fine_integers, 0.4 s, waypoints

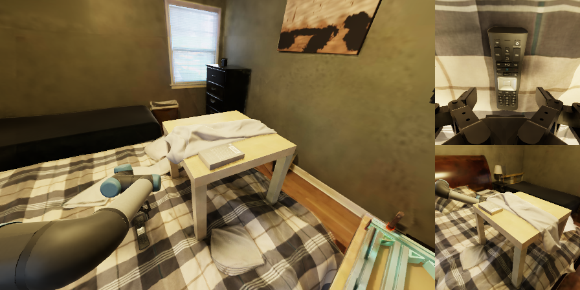R 621 -292 12, -41 6 -91, -13 -99 -1, 80. Camera -2 -247 793, 64 -57 -51, -64 -77 5
62066,-29221,1174,-30311,1947,6604,8048

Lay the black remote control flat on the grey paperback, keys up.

60107,-29134,-2686,-30332,1839,6778,7351
